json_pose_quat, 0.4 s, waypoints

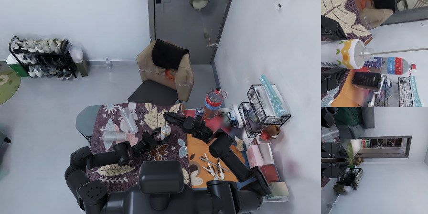R 482 -51 299, 50 86 -5, 86 -50 0, 8. L 482 -62 77, 63 -74 -26, -76 -65 0, 63. Camera -90 5 1245, 55 -2 -83, -3 -100 1
{"right": {"position": [0.482, -0.051, 0.299], "rotation": [0.344, -0.630, -0.361, -0.595], "gripper": 0.008}, "left": {"position": [0.482, -0.062, 0.077], "rotation": [0.255, 0.720, -0.333, 0.552], "gripper": 0.063}}

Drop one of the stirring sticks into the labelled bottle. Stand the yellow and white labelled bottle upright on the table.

{"right": {"position": [0.479, -0.056, 0.245], "rotation": [0.345, -0.632, -0.360, -0.593], "gripper": 0.000}, "left": {"rotation": [0.256, 0.720, -0.333, 0.553], "gripper": 0.059}}
